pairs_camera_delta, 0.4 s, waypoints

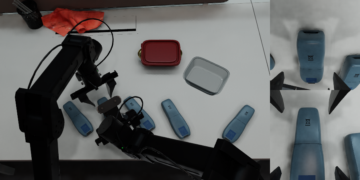R -70 105 883, -30 -24 92, 86 -48 15, 64. L -117 36 908, 23 68 70, 87 -47 17, 60. Camera 882, -8 -44 -90

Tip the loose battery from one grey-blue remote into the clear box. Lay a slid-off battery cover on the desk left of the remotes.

R: position x=-1 y=+7 z=+15 rotation rx=+0.1 ry=-0.3 rz=-0.2 grip=+1 | L: position x=+2 y=+8 z=+14 rotation rx=+0.0 ry=+0.3 rz=-0.2 grip=-1
